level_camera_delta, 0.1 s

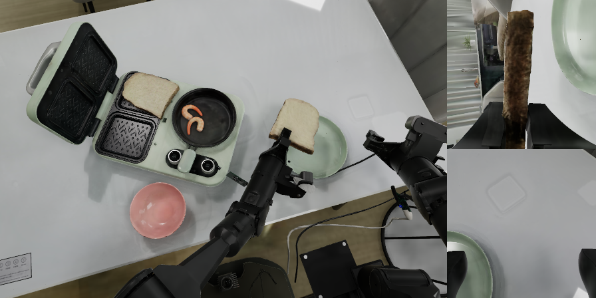R 378 626 226, 17 72 67, 93 10 -35, 83. L 139 643 245, 45 26 86, -14 97 -21, 12. Camera 762, 0 95 32, 100 0 0

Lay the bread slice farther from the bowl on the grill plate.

R500500500500500500501 L456477497505501500488
